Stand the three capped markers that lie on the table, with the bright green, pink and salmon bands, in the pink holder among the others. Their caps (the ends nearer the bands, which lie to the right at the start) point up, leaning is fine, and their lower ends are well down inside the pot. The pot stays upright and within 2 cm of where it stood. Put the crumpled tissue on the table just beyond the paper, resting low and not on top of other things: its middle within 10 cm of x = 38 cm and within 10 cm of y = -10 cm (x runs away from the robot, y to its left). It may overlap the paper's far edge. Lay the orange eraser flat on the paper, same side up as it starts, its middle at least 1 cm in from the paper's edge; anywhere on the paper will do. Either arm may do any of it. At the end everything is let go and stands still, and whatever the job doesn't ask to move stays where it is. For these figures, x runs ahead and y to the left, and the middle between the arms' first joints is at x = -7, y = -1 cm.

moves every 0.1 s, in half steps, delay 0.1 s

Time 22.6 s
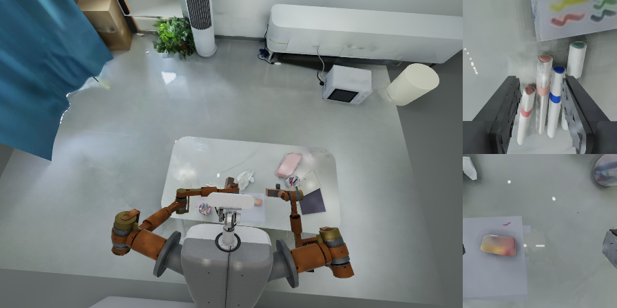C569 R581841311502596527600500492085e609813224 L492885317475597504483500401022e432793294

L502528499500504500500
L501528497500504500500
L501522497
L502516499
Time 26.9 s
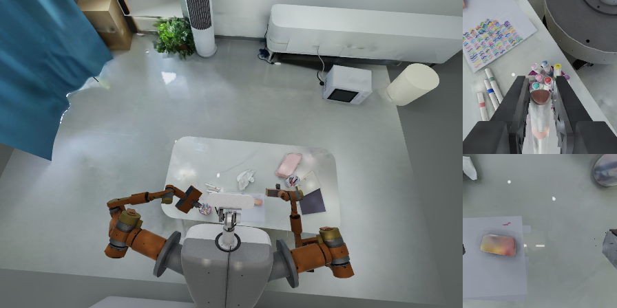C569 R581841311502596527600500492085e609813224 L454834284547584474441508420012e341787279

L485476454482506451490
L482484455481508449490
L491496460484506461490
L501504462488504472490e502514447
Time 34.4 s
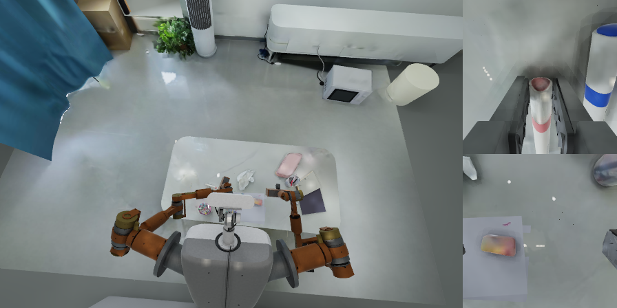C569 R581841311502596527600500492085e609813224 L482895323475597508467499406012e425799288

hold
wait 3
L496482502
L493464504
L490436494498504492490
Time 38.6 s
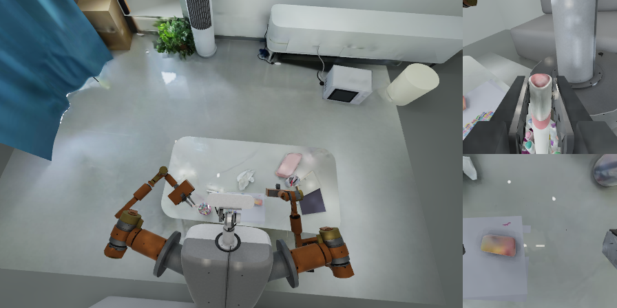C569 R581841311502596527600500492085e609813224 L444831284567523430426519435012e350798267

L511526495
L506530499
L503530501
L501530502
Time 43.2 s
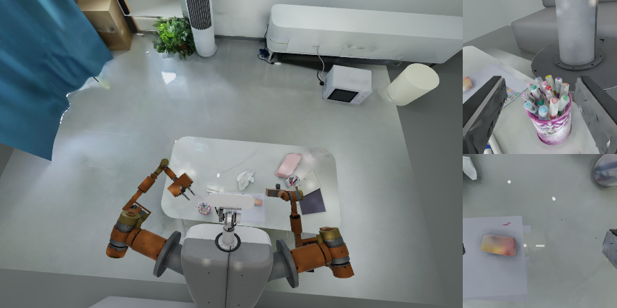C569 R581841311502596527600500492085e609813224 L438843298567524430426520436039e358799277

done
